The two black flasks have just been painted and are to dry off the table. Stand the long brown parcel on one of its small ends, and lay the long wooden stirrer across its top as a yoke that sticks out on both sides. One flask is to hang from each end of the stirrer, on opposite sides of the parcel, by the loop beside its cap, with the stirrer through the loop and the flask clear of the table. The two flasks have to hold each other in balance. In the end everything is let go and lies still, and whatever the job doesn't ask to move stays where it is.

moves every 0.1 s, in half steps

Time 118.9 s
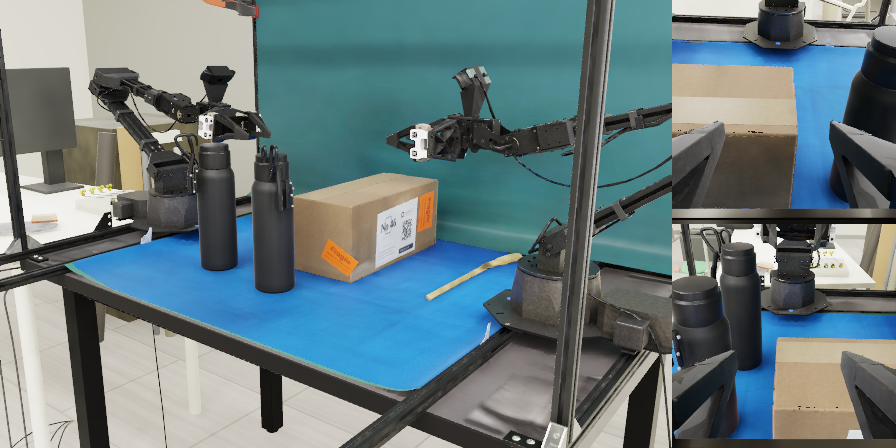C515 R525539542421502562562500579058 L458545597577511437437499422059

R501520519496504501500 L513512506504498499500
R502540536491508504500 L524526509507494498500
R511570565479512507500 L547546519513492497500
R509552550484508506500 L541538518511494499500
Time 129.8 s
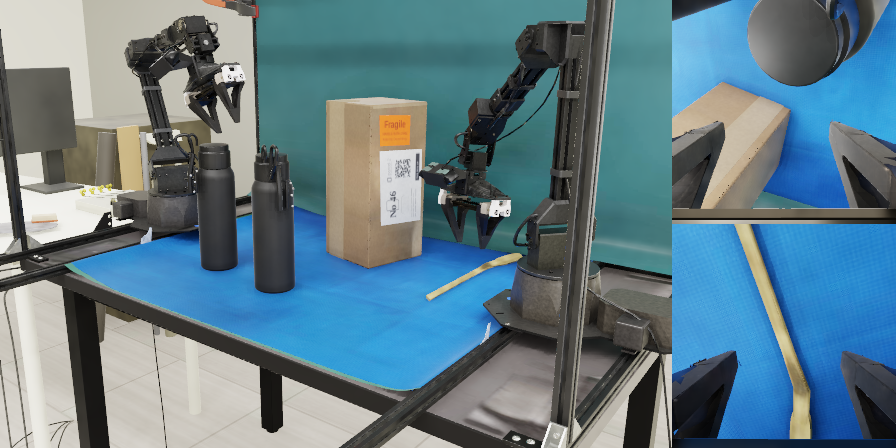C515 R564595567490599490443502582058 L441538587522594476434533567059

R512528487451454542500 L399462447551540554500
R507530490460464547500 L421494457543534539500
R505532491469472545500 L440524469534528526500
R500522494479486530500 L468526481519516514500
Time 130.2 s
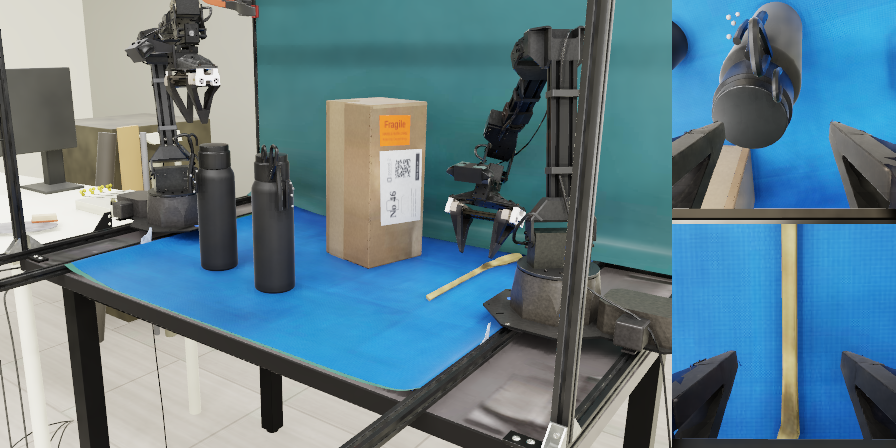C515 R566599566471590467424499565058 L429537581499600496443503582059

R498514493486498513500 L484516489510508507500
R493506494491502504500 L493508494505504504500
R493506494491502502500 L495506495504504501500
R495506495492502500500 L498506493
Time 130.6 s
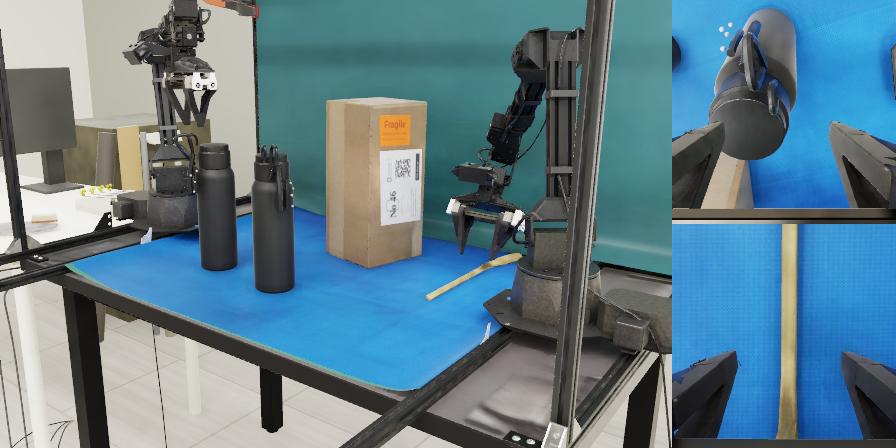C515 R566600566469588465423498564058 L428538580497600498444500583059

R496506493492502500500 L495506495504504501500
R495504495 L497504497
R497502497
hold
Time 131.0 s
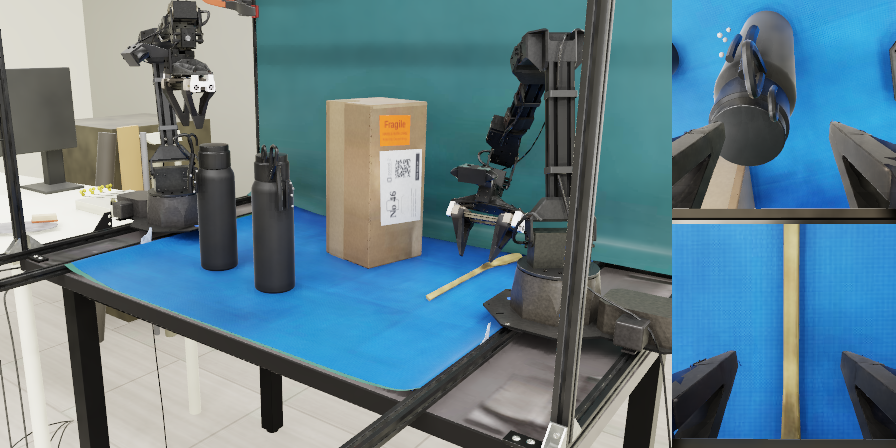C515 R566601566468587463424500565058 L427538580497600499445499584059

hold
hold
hold
R499514502500500500476
R499522504500500500476
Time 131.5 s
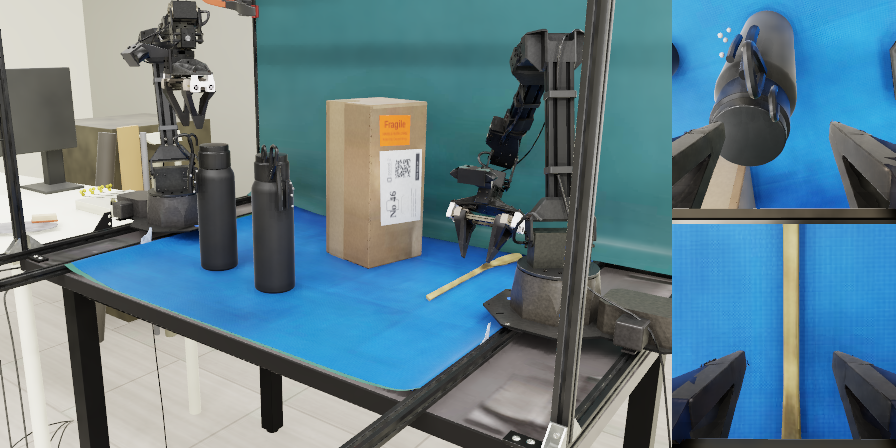C515 R566602566468587463424500565043 L427538580497600499445499584059

R501528504502500501486
R501522504
R500520500
R501518498
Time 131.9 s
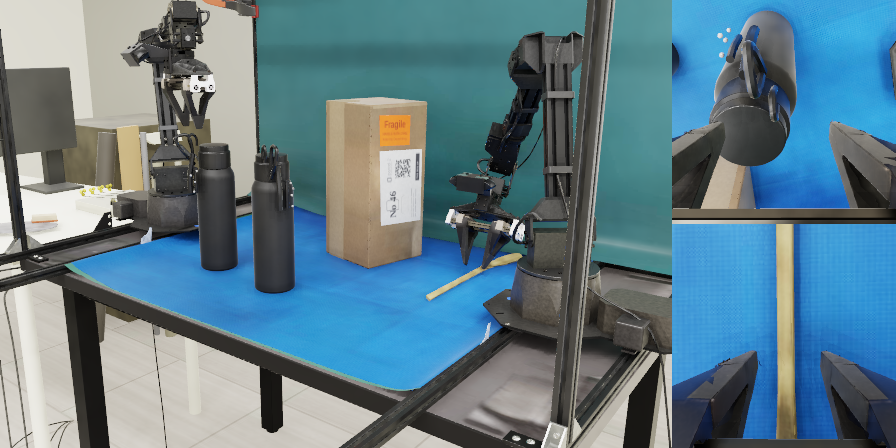C515 R566605567468588464424499565035 L427538580497600499446499584059

R501520496
R502520494
R502518494
R502512492
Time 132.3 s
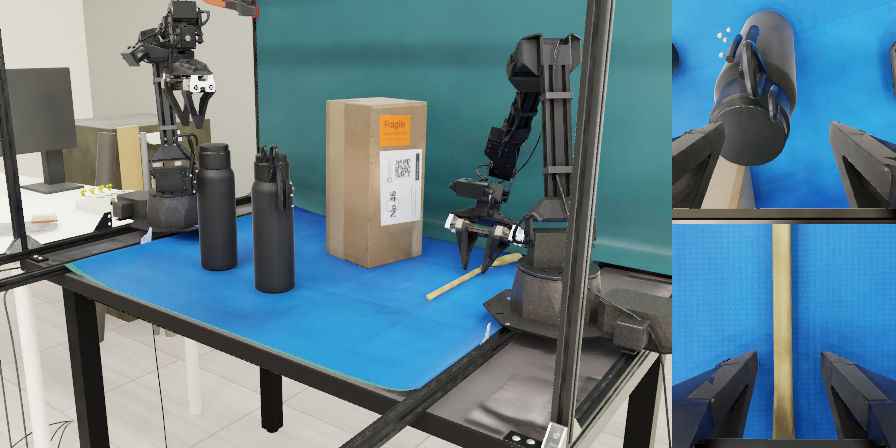C515 R566608568468588464424499565035 L427538580497600499446499584059

R503508490
R503506490
R501504490
R500504492
R500504492
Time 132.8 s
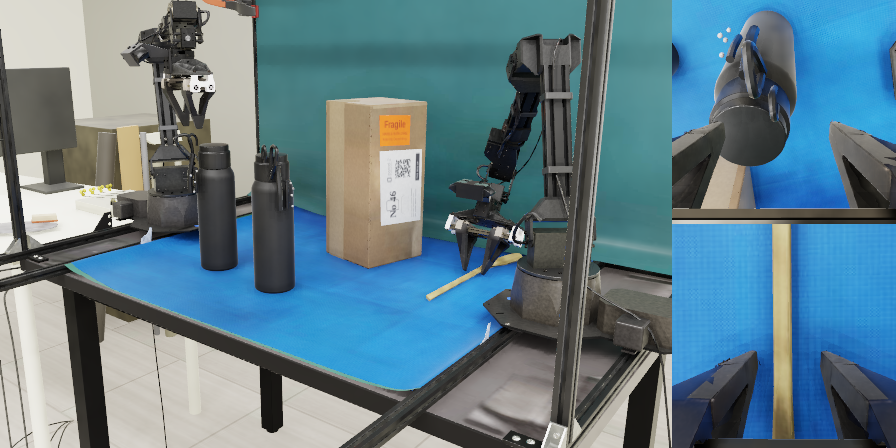C515 R566608568468588464424499565035 L427538580497600499446499584059

R502502492
R499502496
R501500498
hold
hold
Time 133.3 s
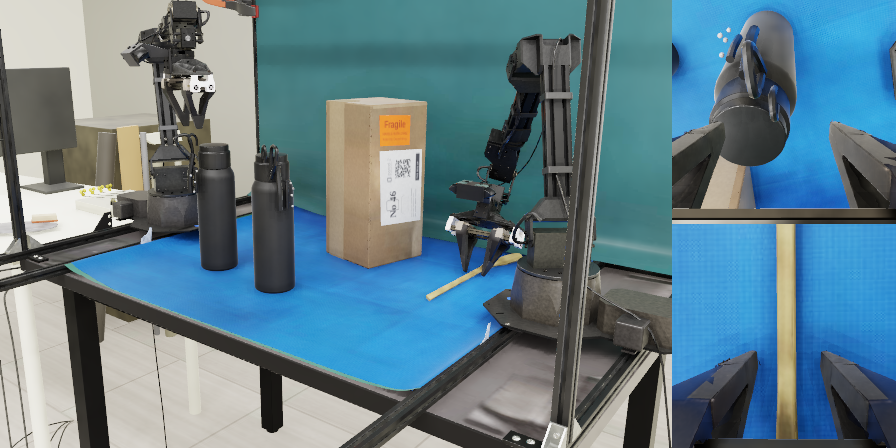C515 R566609567468587464424499565035 L427538580497600499446499584059

R500500500500500500466
R500500500500500500466
R500500500500500500480
R500500500500500500491
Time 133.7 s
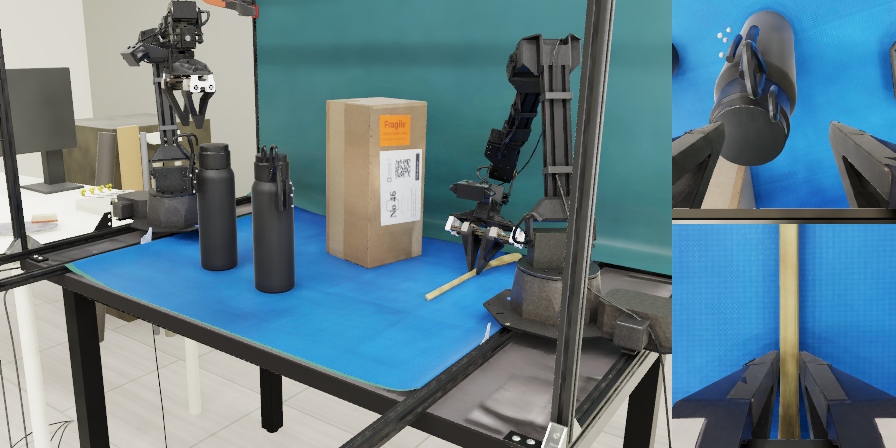C515 R566609567468587464424499565010 L427538580497600499446499584059

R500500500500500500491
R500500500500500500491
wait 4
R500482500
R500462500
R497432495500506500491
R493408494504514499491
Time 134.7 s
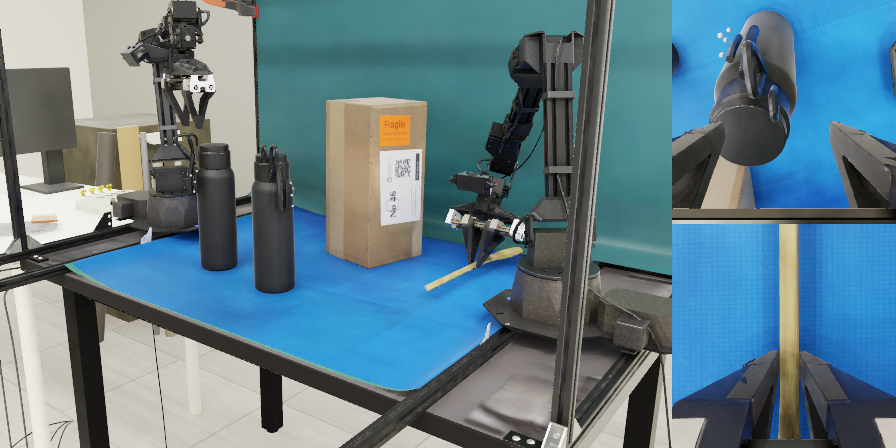C515 R565605565467587462425500566010 L427538580497600499446499584059

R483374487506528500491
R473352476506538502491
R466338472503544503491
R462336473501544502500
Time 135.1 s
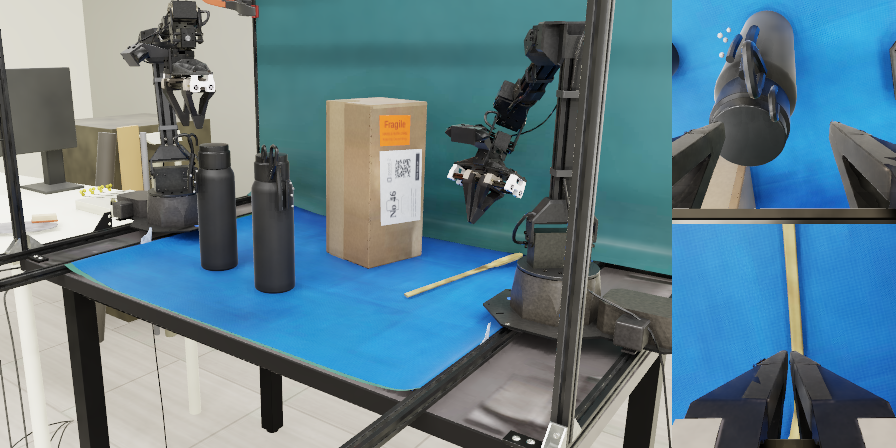C515 R561578561460587473444500583000 L427538580497600499446499584059

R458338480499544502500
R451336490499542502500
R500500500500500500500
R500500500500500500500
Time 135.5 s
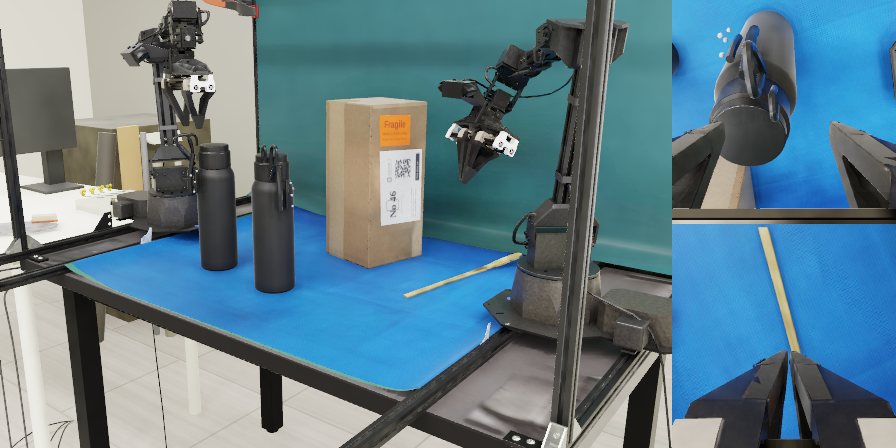C515 R557561558456587479457500590000 L427538580497600499446499584059

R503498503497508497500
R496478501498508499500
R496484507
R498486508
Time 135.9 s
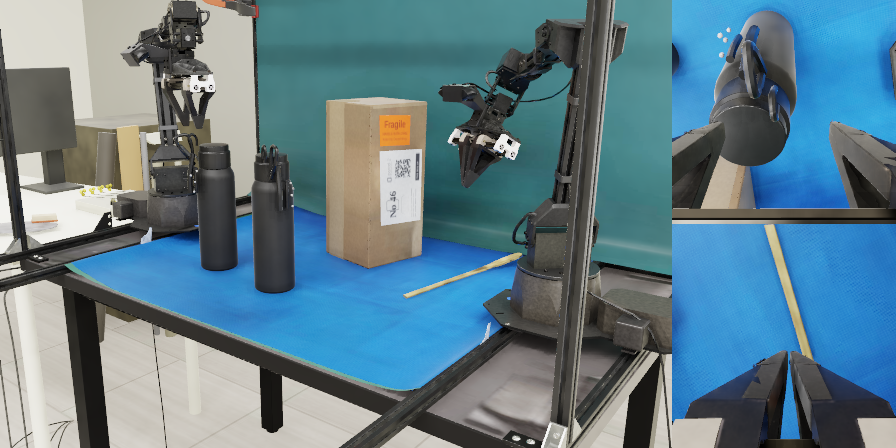C515 R558563557456587477459503591000 L427538580497600499446499584059

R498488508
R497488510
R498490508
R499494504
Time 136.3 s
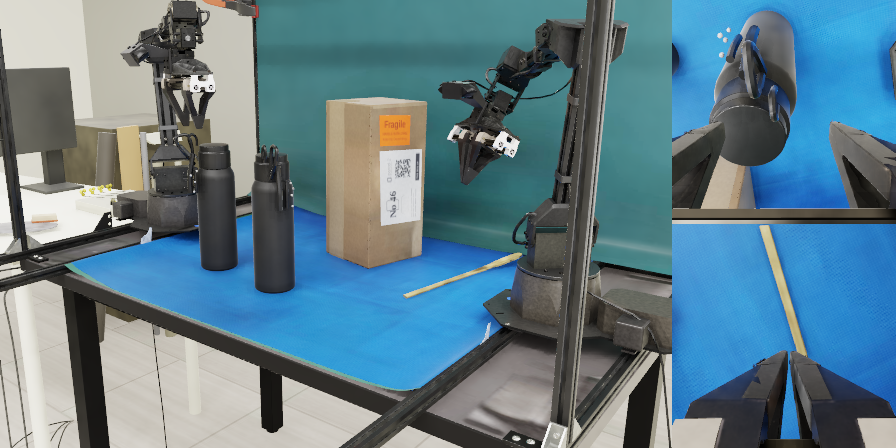C515 R557561558456587479460502592000 L427538580497600499446499584059

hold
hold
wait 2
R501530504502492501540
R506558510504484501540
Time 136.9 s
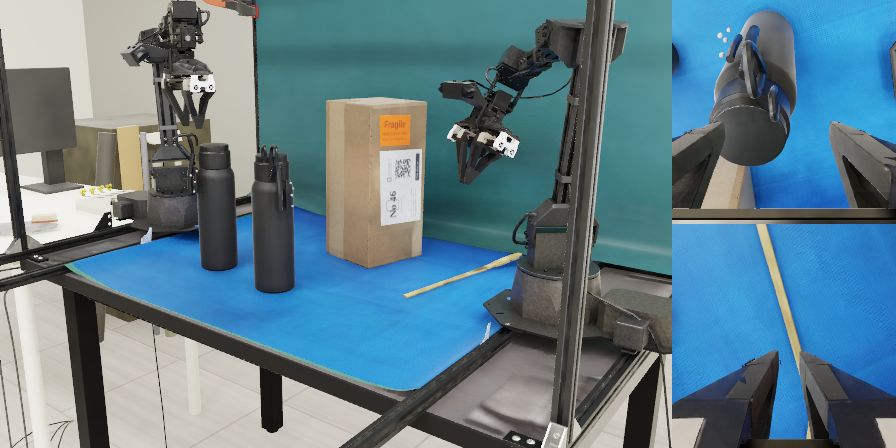C515 R557562559456587480458500591020 L427538580497600499446499584059

R510606515502478501530
R516640517498474499510
R518650516498472499500
R520648512496474499500
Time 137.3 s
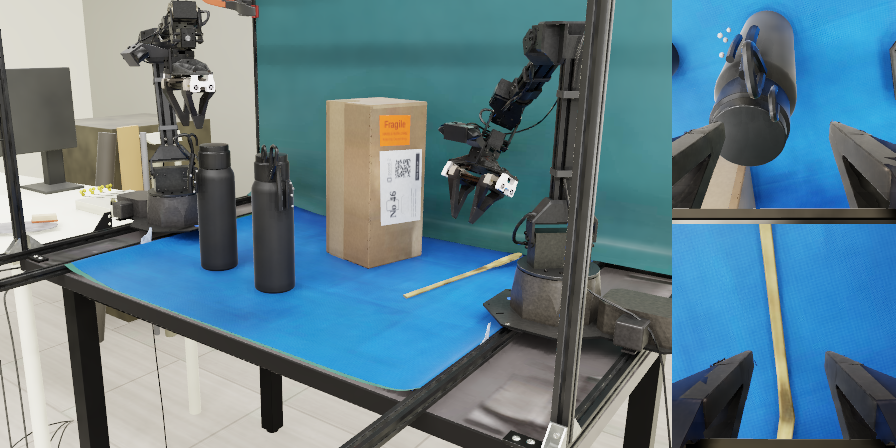C515 R558583564459588475443496582040 L427538580497600499446499584059

R517622507496480499500
R515598500496486499500
R512558495496494499500
R509532490
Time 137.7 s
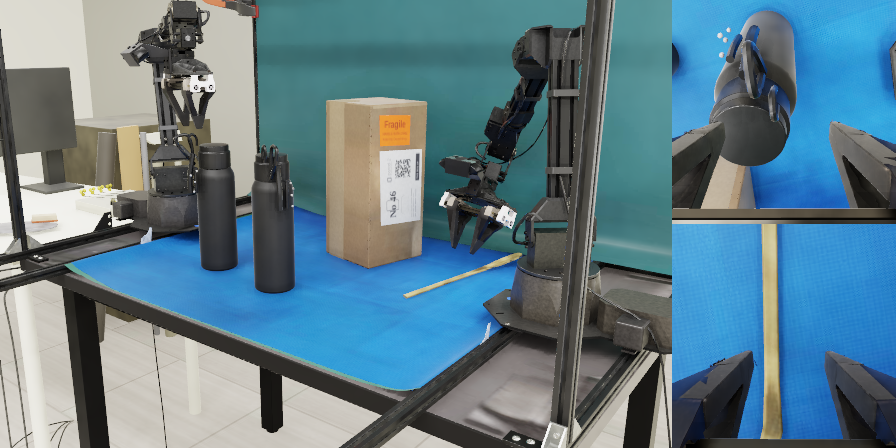C515 R560597567461588472437496577040 L427538580497600499446499584059

R508516488
R506510487
R506510487
R506510487
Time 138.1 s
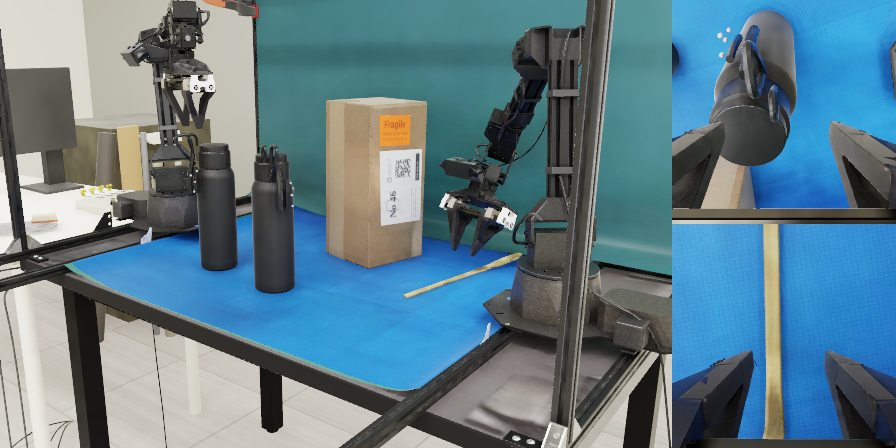C515 R560598566461587472437497577040 L427538580497600499446499584059

R505508489
R504504493
R503502497
hold
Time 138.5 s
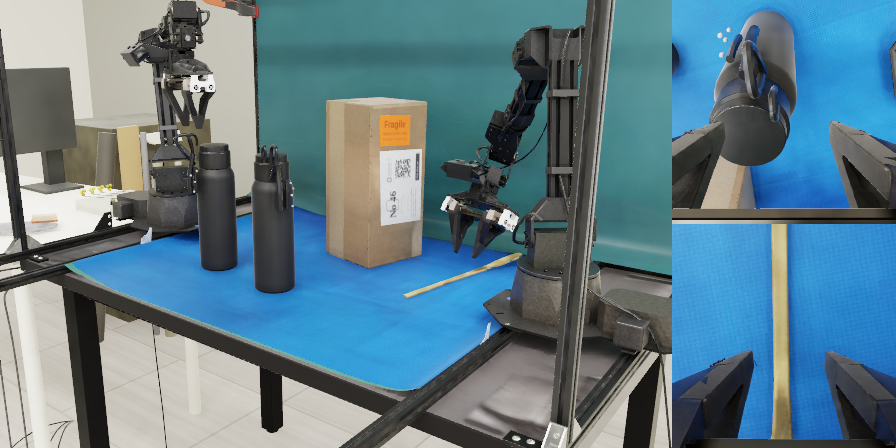C515 R560599565461587470436498577040 L427538580497600499446499584059

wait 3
R501518496498498499495
R502530494497498497495
R503528497
R501524498
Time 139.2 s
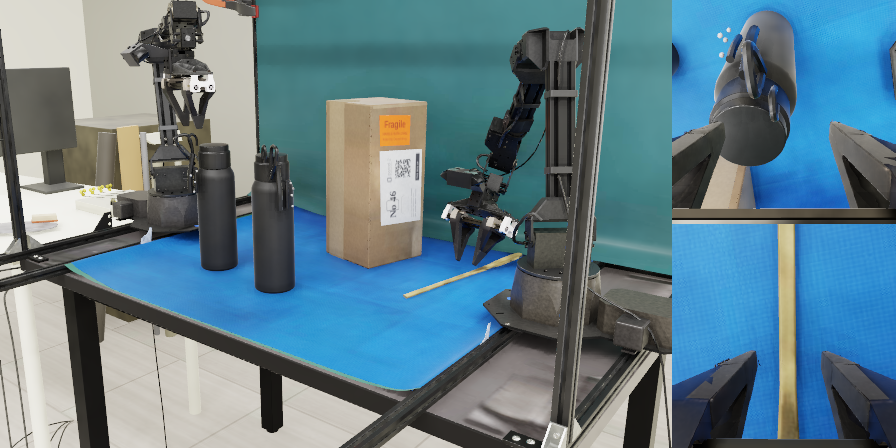C515 R561603565462587469436500577036 L427538580497600499446499584059

R501522498
R500522500
R500516500
R498514499
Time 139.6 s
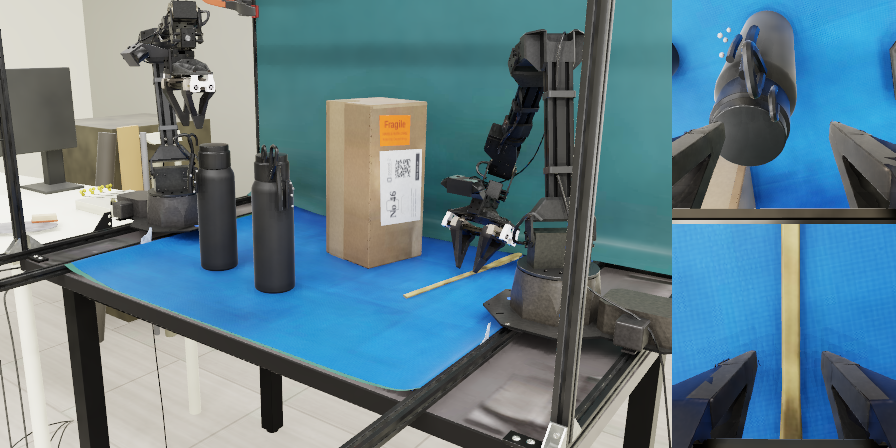C515 R561606564463587469436500576036 L427538580497600499446499584059

R498514499
R498516501
R498516501
R498510501
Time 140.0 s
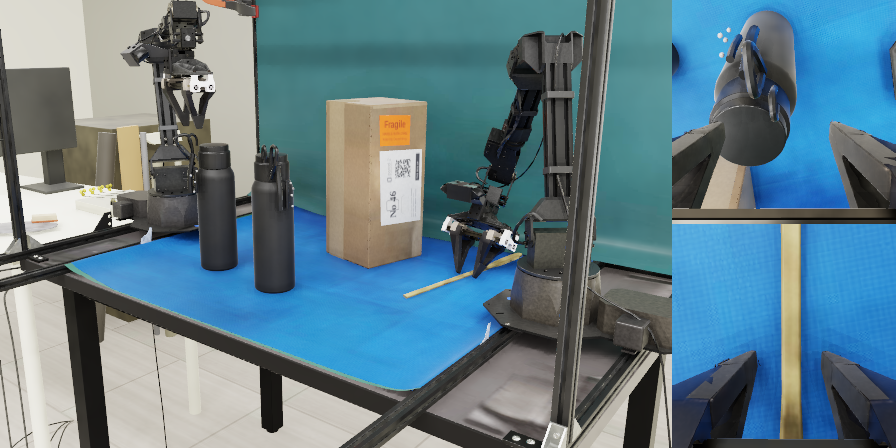C515 R561609564463587469436500577036 L427538580497600499446499584059

R498504501
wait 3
R498502501
R498502501
R498502501
R498502501500500500465
R498502501500500500465
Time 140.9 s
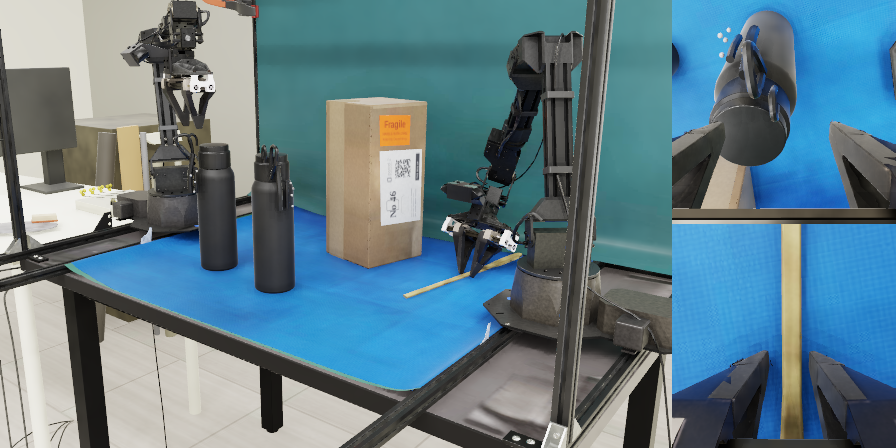C515 R561609564463587468436500577016 L427538580497600499446499584059

R498504501500500500479
R497502503502500501491
R497502503500500500491
R499502502500500500491
R498504501
R498504501
R498504501
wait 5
R498484501
R498466501
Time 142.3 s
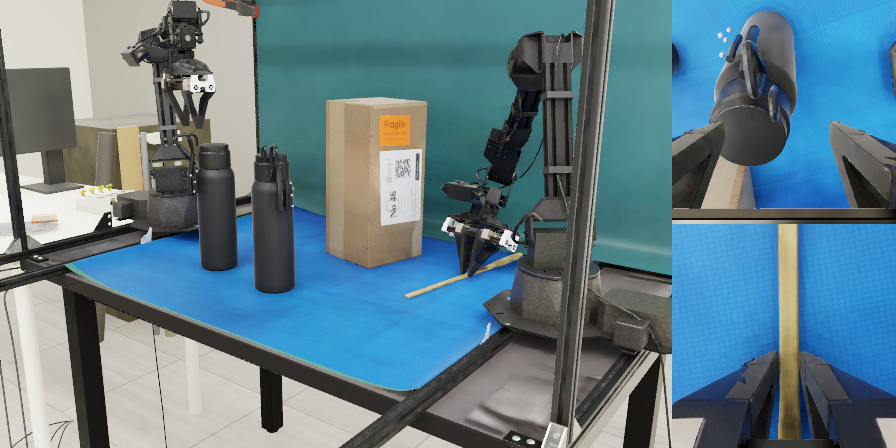C515 R561608564462587467436501577011 L427538580497600499446499584059

R494432498504504499491
R489404501511510499491
R481370495515520498491
R474346489518528497491
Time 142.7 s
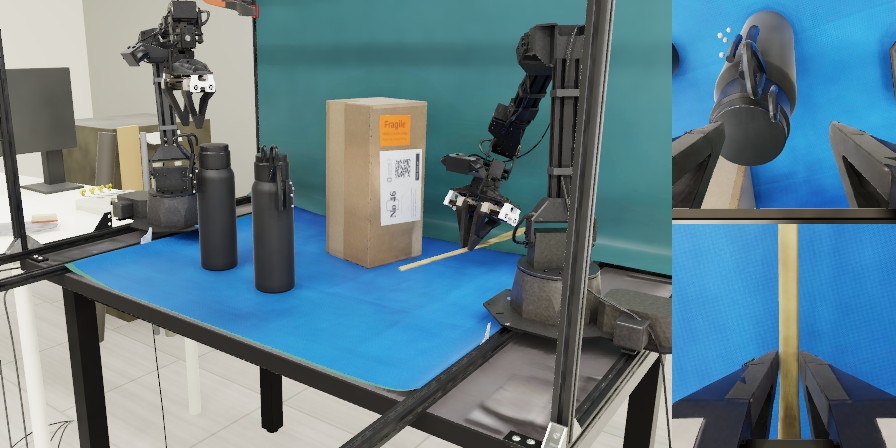C515 R560592563461589476444498583011 L427538580497600499446499584059

R464334486518528497491
R460332487517528499491
R455328496516528500491
R455326504518528501491
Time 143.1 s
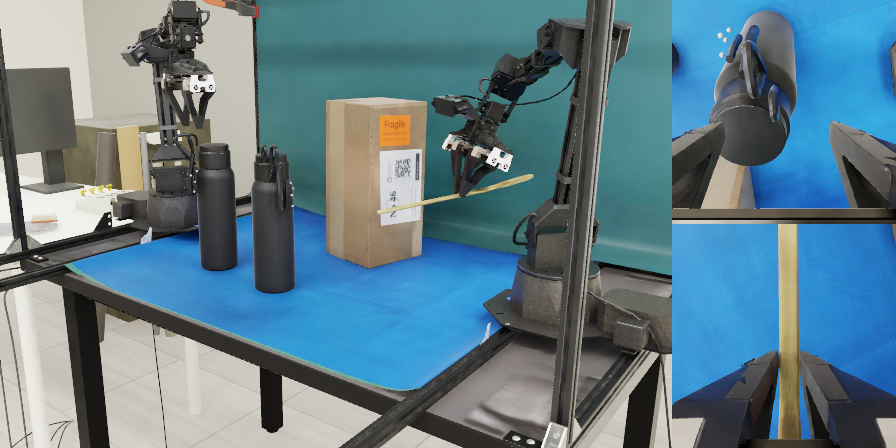C515 R555564560459591491463493592011 L427538580497600499446499584059

R451326511516530500491
R448328515516532502491
R441330527514536502491
R436332536515540500491
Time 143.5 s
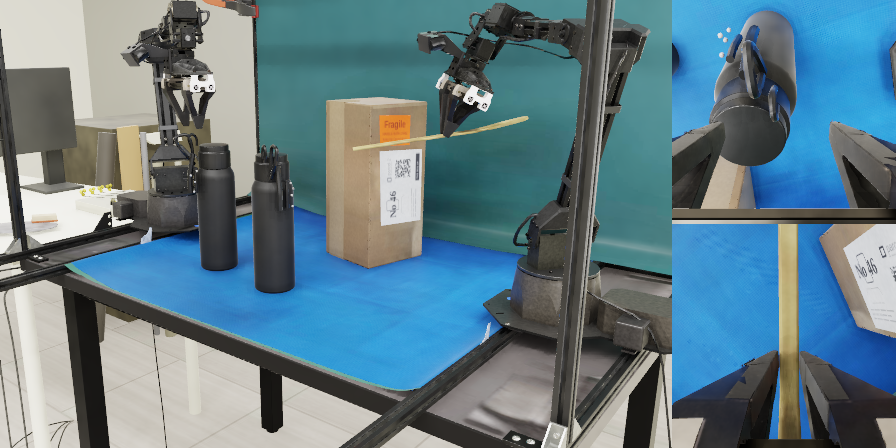C515 R547536563460591506486487598011 L427538580497600499446499584059

R426346556515548498491
R421360574516556496491
R417394597519566497491
R416424614524574496491
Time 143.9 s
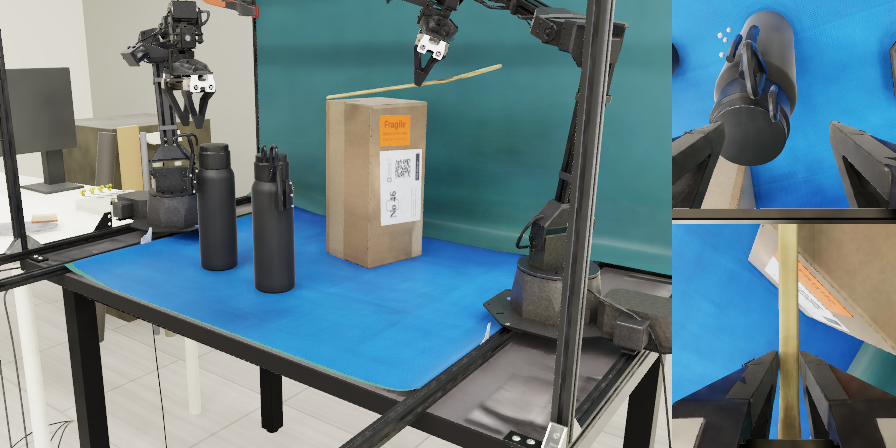C515 R535515576470592527525481595011 L427538580497600499446499584059

R424464622531578500491
R428490623537578502491
R445512609536566504491
R453524593536554506491
